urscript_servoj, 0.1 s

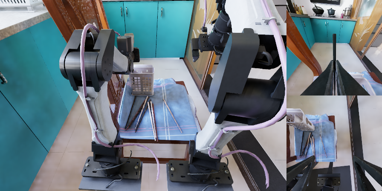R joints -12 74 92 -79 -6 -11, 279 -191 323, 49 0 -87, 1 -100 1, 90. L joints -4 95 54 34 -6 -2, 505 130 265, 99 3 -13, 3 -100 3, 5. Camera -240 1 556, 78 8 -62, 7 -100 -4
servoj([-0.2107, 1.2995, 1.6004, -1.3715, -0.1005, -0.1935]) # right
rq_move(0) # right
servoj([-0.0706, 1.6563, 0.9351, 0.5848, -0.1045, -0.0398]) # left
rq_move(240) # left

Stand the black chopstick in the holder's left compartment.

servoj([-0.0725, 1.7494, 0.8457, 0.8164, -0.0888, -0.0397]) # left
rq_move(255) # left
